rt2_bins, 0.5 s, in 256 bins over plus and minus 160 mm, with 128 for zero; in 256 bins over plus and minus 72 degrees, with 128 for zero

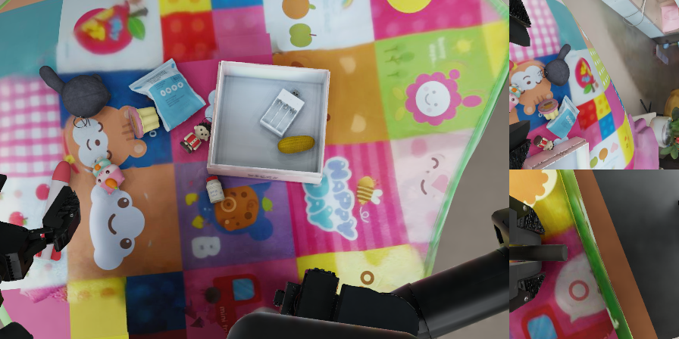R 166 -38 16, 2 0 -100, 35 94 1, 19. L 378 328 246, 79 -22 -57, -28 -96 -1, 82. Camera 160 43 1133, 22 -2 -98, -10 -99 0

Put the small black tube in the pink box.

0 135 128 158 128 128 126 255 128 128 128 128 128 128 0
